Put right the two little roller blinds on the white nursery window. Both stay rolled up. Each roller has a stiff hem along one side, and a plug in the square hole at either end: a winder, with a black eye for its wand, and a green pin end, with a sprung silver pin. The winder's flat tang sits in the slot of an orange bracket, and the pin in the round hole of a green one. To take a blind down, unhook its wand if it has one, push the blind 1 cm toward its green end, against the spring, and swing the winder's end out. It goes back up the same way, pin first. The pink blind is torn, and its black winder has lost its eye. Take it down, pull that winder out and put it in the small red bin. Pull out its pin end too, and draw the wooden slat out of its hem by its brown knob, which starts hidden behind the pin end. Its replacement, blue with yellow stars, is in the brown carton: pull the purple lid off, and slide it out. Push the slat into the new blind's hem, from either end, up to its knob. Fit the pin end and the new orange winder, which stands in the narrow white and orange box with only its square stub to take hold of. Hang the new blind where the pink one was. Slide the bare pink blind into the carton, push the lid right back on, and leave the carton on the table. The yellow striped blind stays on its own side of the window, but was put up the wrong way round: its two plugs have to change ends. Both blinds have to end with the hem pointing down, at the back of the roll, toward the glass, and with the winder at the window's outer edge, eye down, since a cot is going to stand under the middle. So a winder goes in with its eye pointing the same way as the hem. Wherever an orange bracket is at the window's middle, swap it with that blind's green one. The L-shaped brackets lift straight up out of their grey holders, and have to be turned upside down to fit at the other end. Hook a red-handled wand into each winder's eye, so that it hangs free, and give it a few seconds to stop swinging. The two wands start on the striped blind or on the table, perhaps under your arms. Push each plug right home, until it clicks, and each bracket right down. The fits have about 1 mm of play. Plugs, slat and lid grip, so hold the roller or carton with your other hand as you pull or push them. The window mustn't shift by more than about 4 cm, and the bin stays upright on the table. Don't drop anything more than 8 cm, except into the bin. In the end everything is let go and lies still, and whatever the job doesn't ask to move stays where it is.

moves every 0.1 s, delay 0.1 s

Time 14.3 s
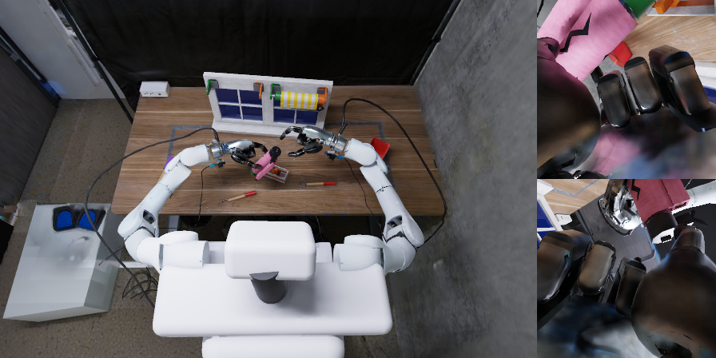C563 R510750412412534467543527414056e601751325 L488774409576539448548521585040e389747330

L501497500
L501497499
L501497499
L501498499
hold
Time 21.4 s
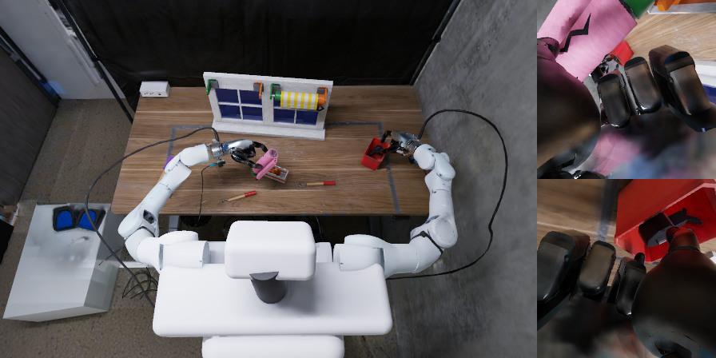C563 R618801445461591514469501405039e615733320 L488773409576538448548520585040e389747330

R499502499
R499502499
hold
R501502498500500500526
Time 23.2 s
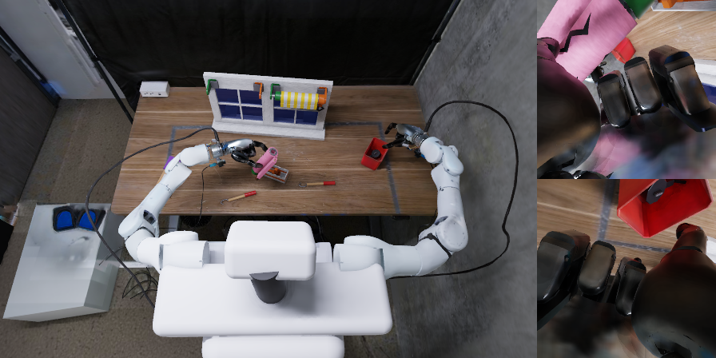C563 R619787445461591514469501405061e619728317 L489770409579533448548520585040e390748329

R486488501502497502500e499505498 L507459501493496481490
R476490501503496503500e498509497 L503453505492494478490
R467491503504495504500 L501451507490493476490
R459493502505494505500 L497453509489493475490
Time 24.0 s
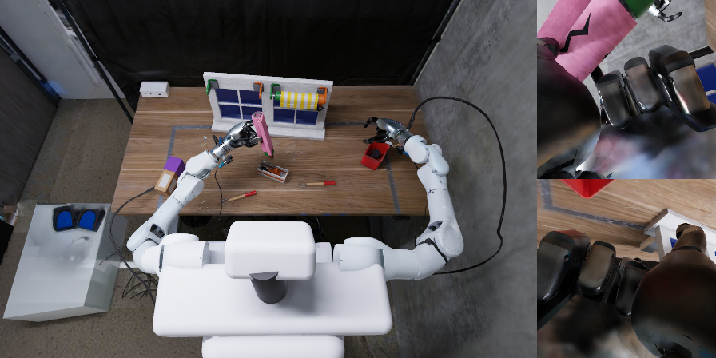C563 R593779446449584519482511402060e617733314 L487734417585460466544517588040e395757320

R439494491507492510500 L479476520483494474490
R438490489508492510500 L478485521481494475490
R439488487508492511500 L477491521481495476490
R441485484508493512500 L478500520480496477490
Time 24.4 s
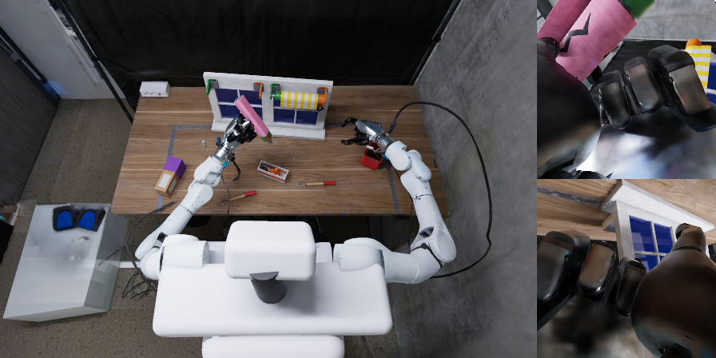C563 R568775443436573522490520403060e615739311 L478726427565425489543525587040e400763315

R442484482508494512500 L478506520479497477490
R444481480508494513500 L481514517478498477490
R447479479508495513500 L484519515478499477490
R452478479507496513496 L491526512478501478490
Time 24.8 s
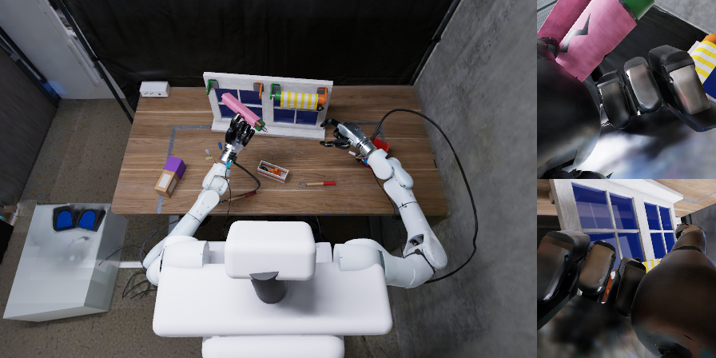C563 R546767437422558524494531405060e611746307 L469731436536409520550537578040e406768308

R455477478507496513500 L495529510478501478490
R459476479507497512500 L501532506478502479490
R462477479506497512500 L506533503479503480490
R467478482505498511500 L513533499480504481490
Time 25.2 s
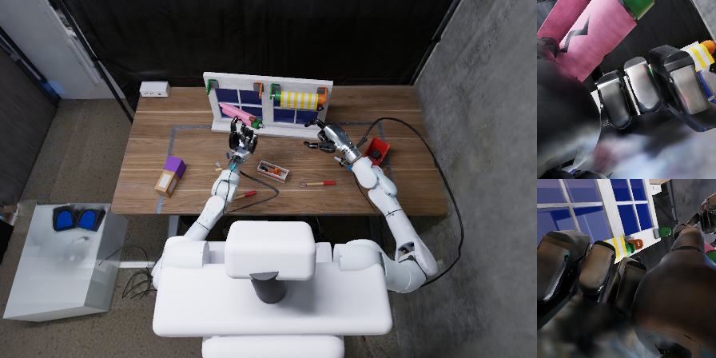C563 R529757430412540526491540409055e606753304 L468745441508414550564543563040e413772302

R470481484504498510500 L518532497481505481490
R473484488503499508500 L525529493483506482490
R475487490503499507500 L530527491484506484490
R479492494502499505500 L532522489485507486490
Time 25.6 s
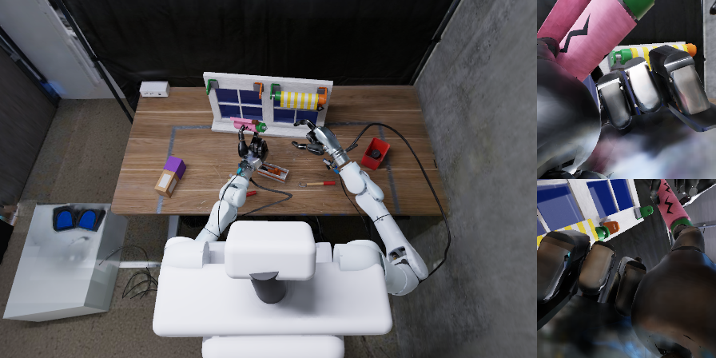C563 R517749425407526527487544411055e601758302 L476759440492432573579540546040e420774297

R480496496501499503500 L531518489487507487490
R479498501 L521510492492504491490
R477501503 L513505494496502495490
R486501502 L505501497498501498490
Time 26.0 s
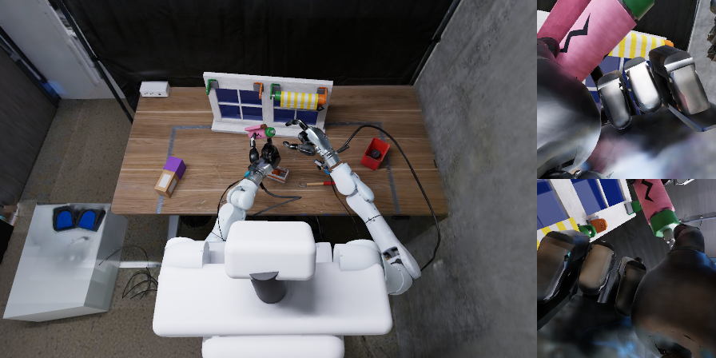C563 R509748424406522526486545412055e598761303 L486766436488446584588533534040e426776294

R495500500 L503499498
L501498499
L501498499
L501498499
L501498499
hold
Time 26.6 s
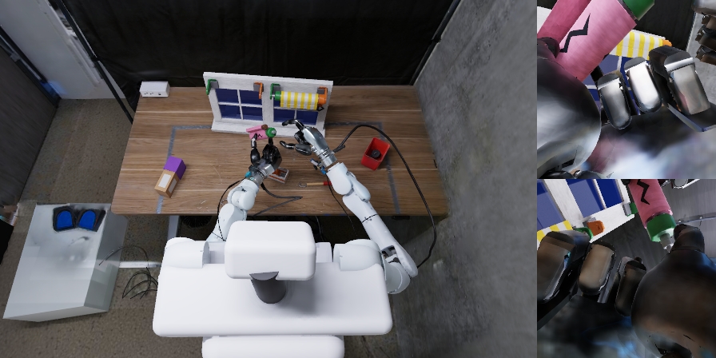C563 R507748424406522526486545412055e596762304 L487766436488448584588533533040e426776293

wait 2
R492501502
R485503504
R482504505
R483506506
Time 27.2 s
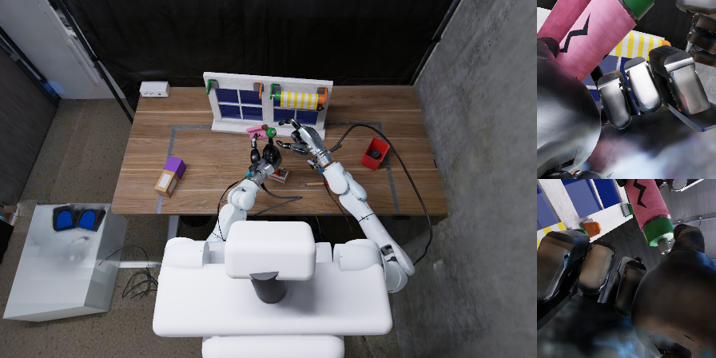C563 R503748425406522526486545412055e594764305 L487766436488448584589533533040e426776293

R486505505
R489504504
R493503503
R495503502
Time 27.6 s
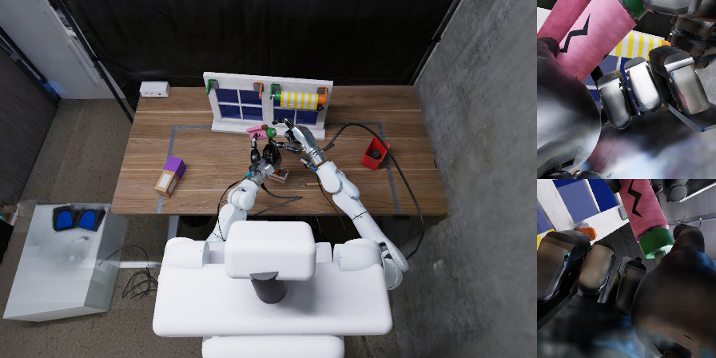C563 R498749427406522526486545412055e591765308 L487766436488448584589533533040e426776293

R497501501500500500482
R499499501500500500482
R500499501500500500470
R500500500499500500476
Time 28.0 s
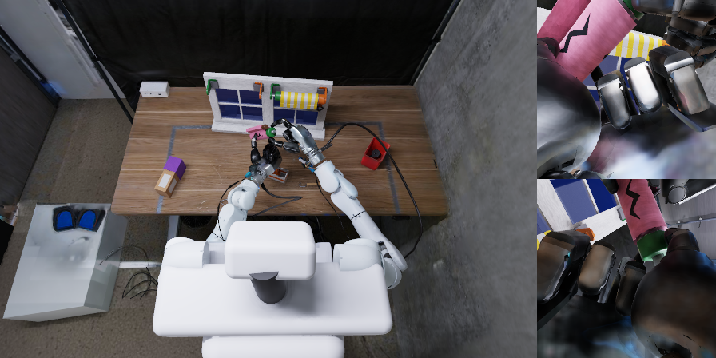C563 R496749427406522526486545412035e590766308 L487766436488448584589533533040e426776293

R501500501499500500480
R501500500500500500480
R501500500500500500480
hold
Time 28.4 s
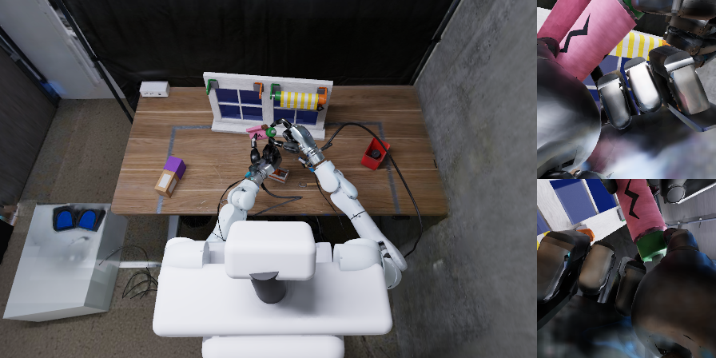C563 R496749427406522526486545412034e591765308 L487766436488448584589533533040e426776293

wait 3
R507490495
R512481489
R514473485 L497502501
R514473485 L496502501
R523476484504500495490 L490504501
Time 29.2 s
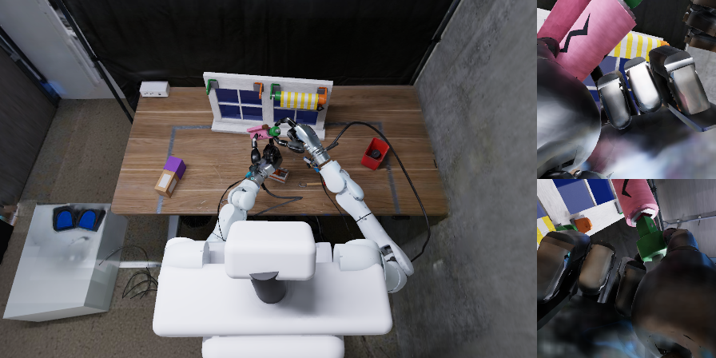C563 R501742423406522526486545412034e595763304 L487766436488447584589533533040e426776293

R531479483507500491490 L482506500
R518495485512498482490 L477506500
R500513485515495474490 L476505500
R492529489515494470490 L478503500
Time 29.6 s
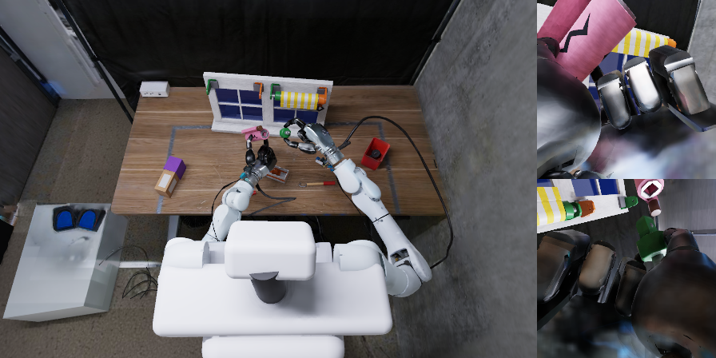C563 R509738417411537527498557418034e604755301 L481768436488448585589533533040e422775292

R492535494515494470490 L480502500
R496545499513494470490 L483501500500499500490
R501551503512495469490 L483500500
R510554508512496469490 L484498499
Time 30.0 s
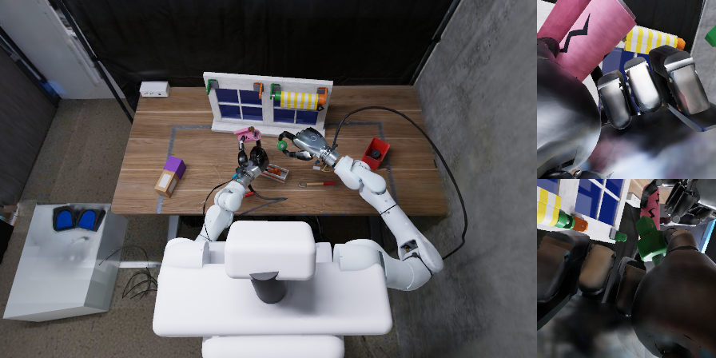C563 R507755415433567532533565432034e610748306 L473769436487448585588533533040e418774290

R515554510512496469490 L484498500
R523554515510497470490 L486498500
R527551516509498471490 L486498500
R534547519509499472490 L487497499
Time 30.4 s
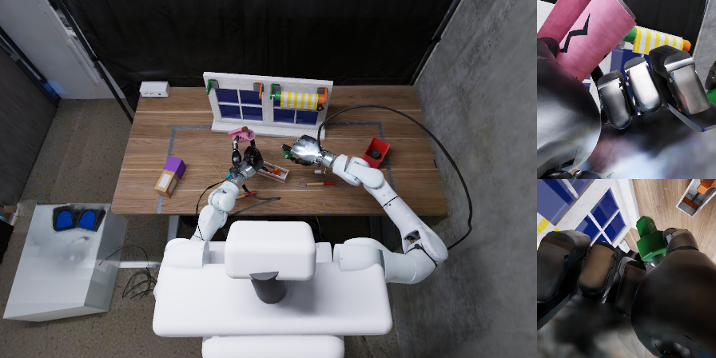C563 R515777420466584542563554444034e612743312 L467769436487448585588533533040e415773289

R536544519508499473490 L488496499
R541541521507499474490 L489496499
R542539520507499475490 L488496500
R545536522507500474490 L487496500
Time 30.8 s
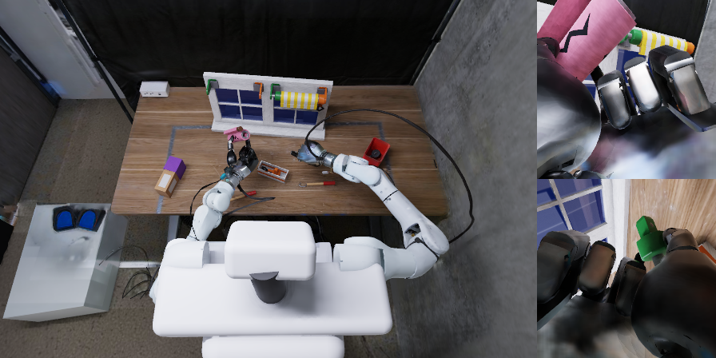C563 R531794428499585552581532450034e613740316 L463769436487448585588533534040e412772288

R545535522506501474490 L487495499
R534537523507500476490 L484493499
R522542523508500477490 L481491499501501500490
R507539511504500487490 L487493500
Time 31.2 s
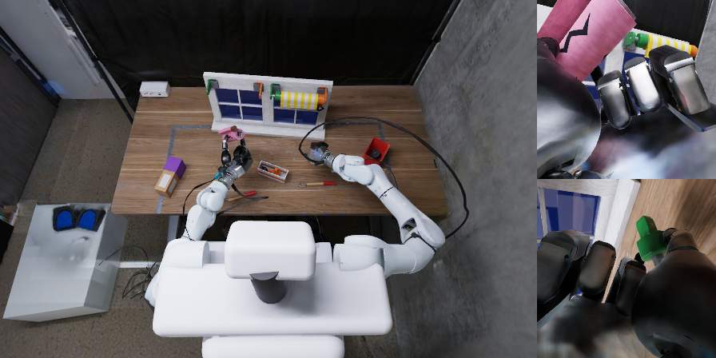C563 R548809438530574561587505451034e611741321 L457767435487448585589533533040e410770287

R499532501 L495497500
R499519500
R500513499
R498507499
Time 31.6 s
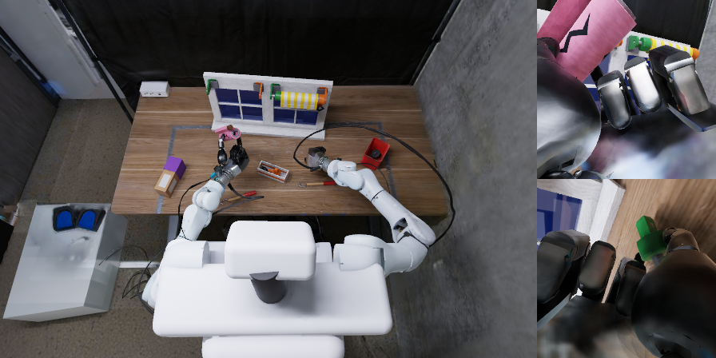C563 R549819440535570562587500451034e607745322 L454766435488447584588533533040e408770286

R499505499
R498503499
R499503499
R498502499500499501514
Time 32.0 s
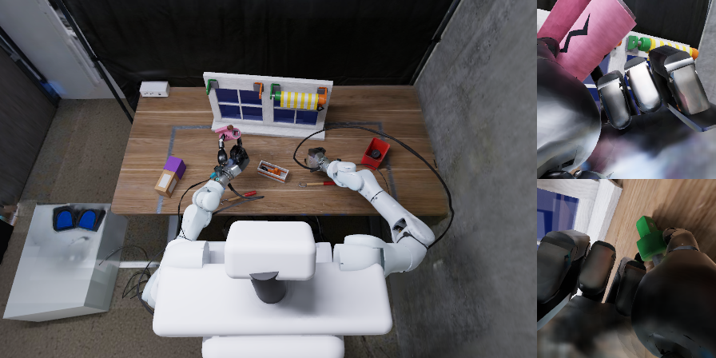C563 R549821440535570562587500451034e607746322 L455766435488447584589533533040e408769286

R499502499500499500505
hold
hold
hold
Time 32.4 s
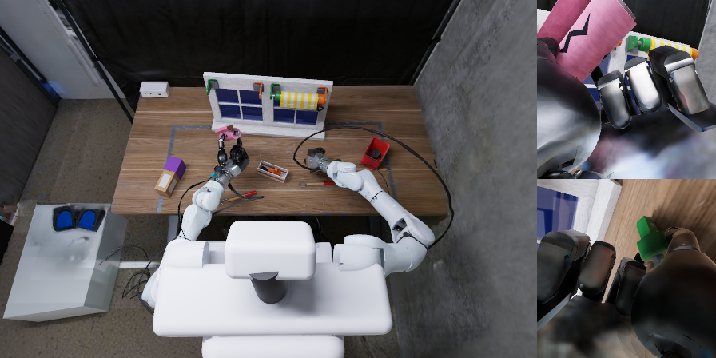C563 R549821440534570562587500452037e607746322 L455766435488447584589533533040e408769286

hold
hold
R501499501500500500518
R502497502500500500518
R501497502500500500508
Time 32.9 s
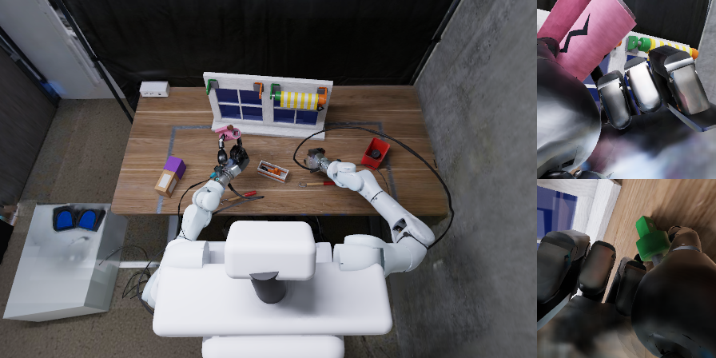C563 R549821440535570562588500452047e607746322 L455766435488447584589533533040e408769286

hold
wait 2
R500487500
R500475501
R499466503
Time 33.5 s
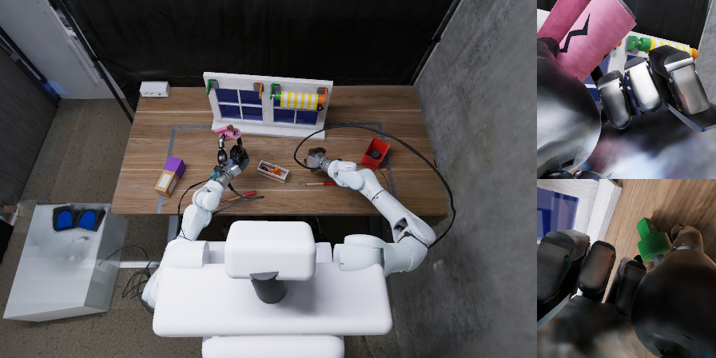C563 R550818440535571562587499451050e608745323 L455766435488447584589533533040e408769286

R499466502
R493467497497500505500 L511499501500503500490
R488466492494501509500 L522499502500506500490
R475471483490501516496 L529500502499508501490
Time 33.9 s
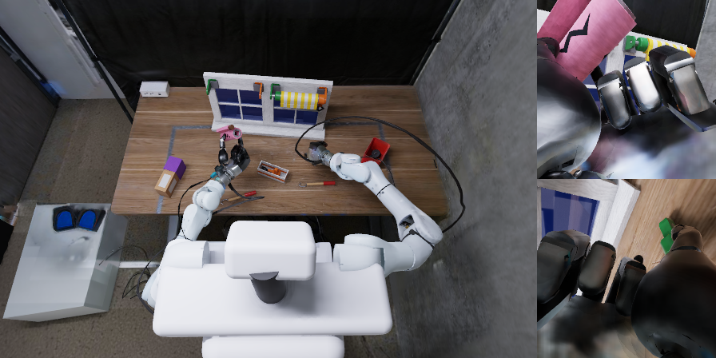C563 R548806438531575559587502451051e610740323 L457765436490447584589533531040e408769287

R464480474485500523500 L531503502498508502490
R460482471484500526500 L528502501498508502490
R461480473484501527500 L526502500499507501490
R461473477485501528494 L522503500499506501490
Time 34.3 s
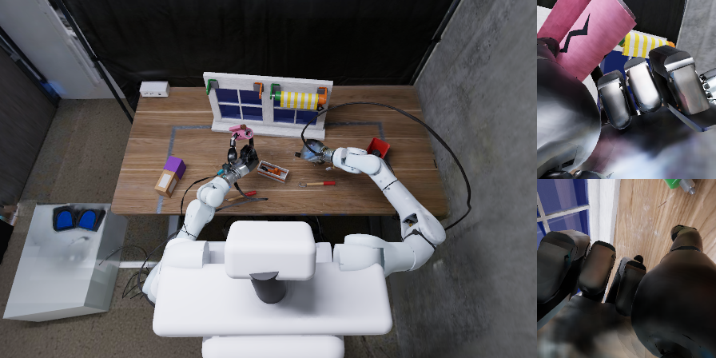C563 R533797428503591541583521448049e611739323 L468766436501449586592535520040e407770292

R463469480486501528494 L522505499498506502490
R468462485488501529495 L520504498498506502490
R471458488488501529500 L519504498499506502490
R478453494489503529500 L518505498499506502490
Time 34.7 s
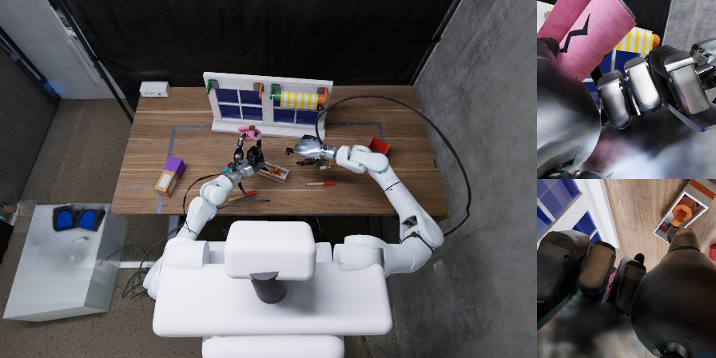C563 R517782420464590523569543441040e610741322 L476767435509451587592538512040e407770295

R482449498490503530500 L518507498498506502490
R490449504490504530500 L518507497498506502490
R495449508490504530500 L517507497498506503490
R498452513491505530500 L518509496497506504490
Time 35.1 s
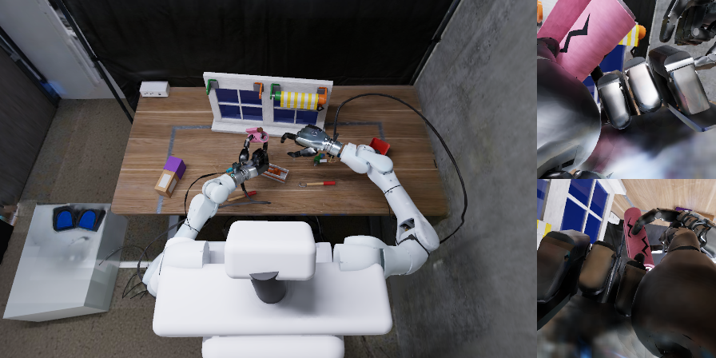C563 R510759420429569514543559431040e608745321 L483769434518453586591541503040e406769298

R498456516491506530500 L520510495497507504490
R487480513494505518500 L516509495498506503490
R476501509497503508500 L510508497498504502490
R481505502499500503500 L504505499
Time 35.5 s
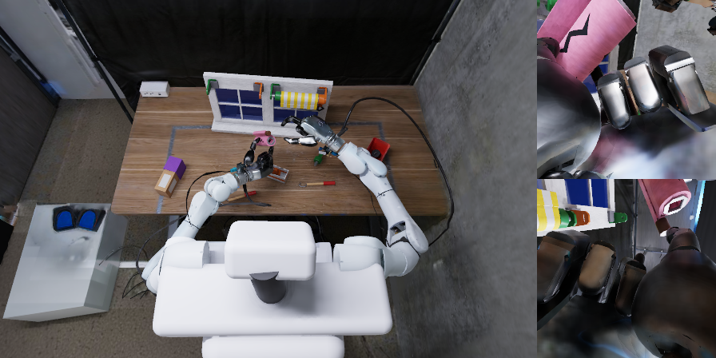C563 R507746426411543514518562424040e603751321 L490772432528457586589545494040e405769301

R493502500 L502502500
R501499502
hold
hold
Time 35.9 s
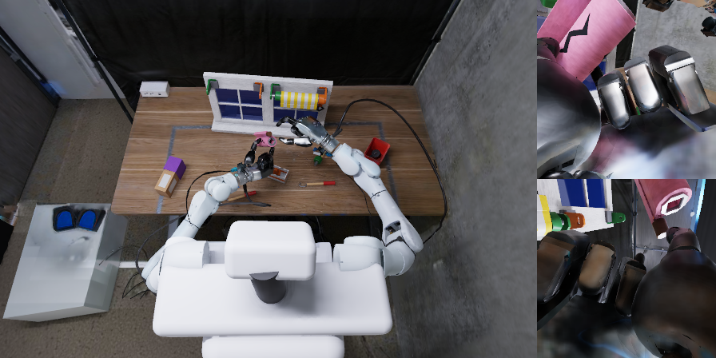C563 R504747426410542514517562423039e600753322 L490773432529458586589545493040e405768302

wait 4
R493503501
R486506502
R483508502499499499500
R484508503
R487507503
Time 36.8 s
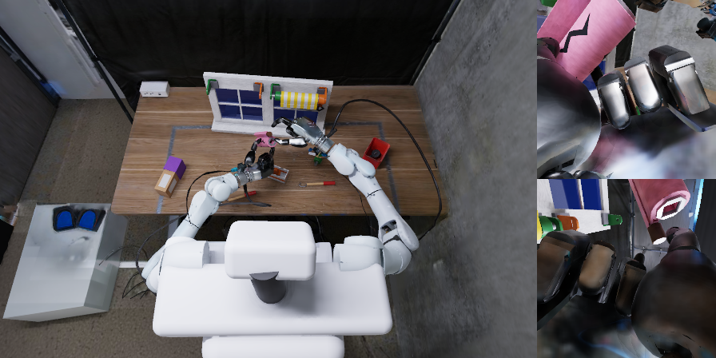C563 R499749427410542513518562423039e598755323 L491773432529458586589546492040e405769302

R489507502
R492505502
R494503502
R495501501500500500480
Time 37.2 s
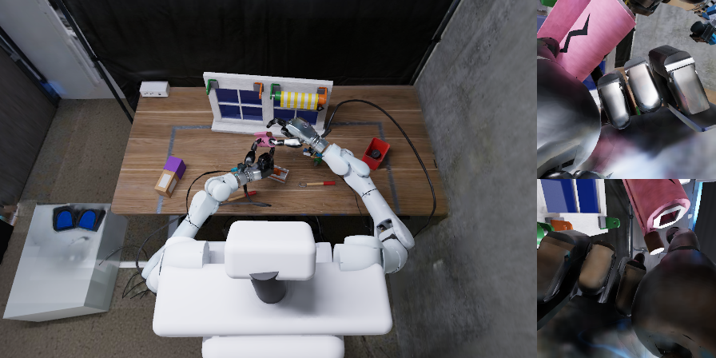C563 R495750427410543513518561423039e595756325 L491773432529458586589545492040e405769302

R495500500500500500480
R497500500500501500476
R499500501499501500483
R500500500500500500487
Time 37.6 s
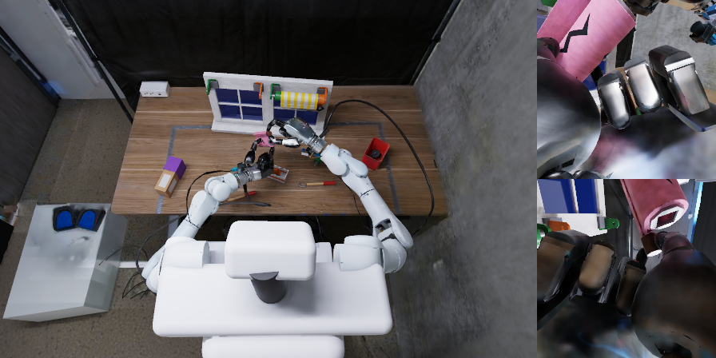C563 R493751427410543513518561423016e595757325 L490773432529458586589546493040e405769302

R500499500500500500487
R500499500500500500487
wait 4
R505490493
R509480487
R511473483 L498501501
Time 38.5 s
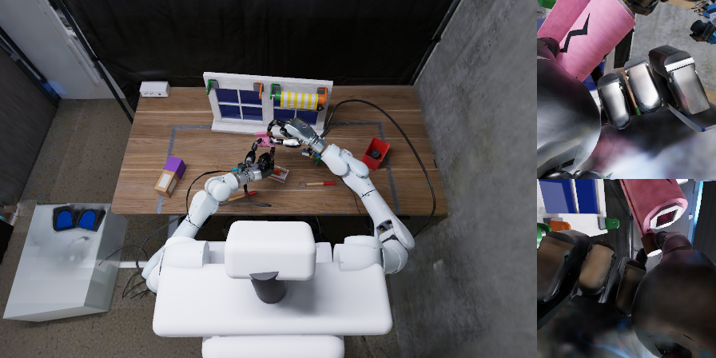C563 R494749426411543513518561423016e596756323 L491772431529458586589545492040e405769302

R511473483 L498502501
R511473483 L498502500
R511474483
R511474483
